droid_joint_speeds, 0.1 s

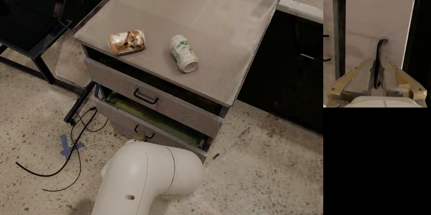R joints 8 59 46 116 -140 75 48, 613 37 377, 87 16 -46, 45 8 89, 4. Camera 279 -222 1330, 45 23 -86, 45 -89 0

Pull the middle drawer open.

[-0.02, 0.00, 0.06, 0.09, 0.01, 0.09, 0.01, 1.00]
